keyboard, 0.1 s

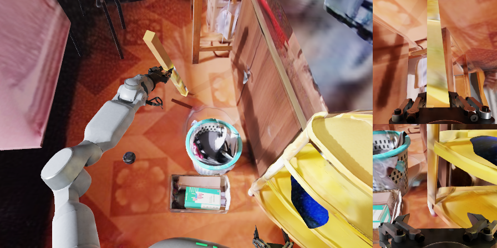R 315 1004 126, 7 56 83, 100 1 -10, 97. L -80 830 784, 41 39 83, -90 0 44, 33. Camera 1246, 0 86 50, 100 0 0

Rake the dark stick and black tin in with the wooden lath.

L> x33
